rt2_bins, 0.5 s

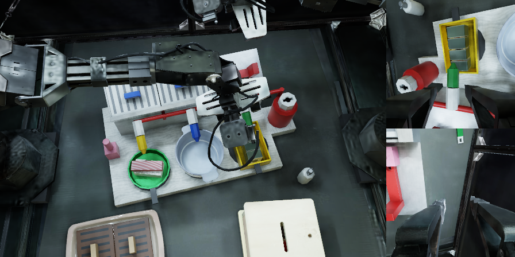R 232 -84 263, 39 23 -89, 89 17 43, 29. L 56 -104 150, 4 -37 -93, -4 93 -37, 37. Camera -283 18 805, 42 0 -91, -5 -100 -2

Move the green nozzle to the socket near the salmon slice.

0 128 128 128 128 128 128 138 129 115 98 126 128 128 122
